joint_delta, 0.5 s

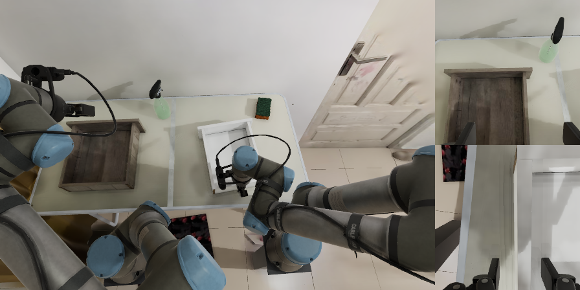R joints -29 -69 -150 -50 86 -36, 255 -142 56, 8 1 -100, 99 12 8, 46. L joints -46 -53 -109 -85 72 41, 376 356 435, 50 1 -87, -2 -100 -2, 87. Camera -84 -40 1028, 48 -2 -88, -6 -100 -1

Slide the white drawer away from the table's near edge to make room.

R499493497509500499499
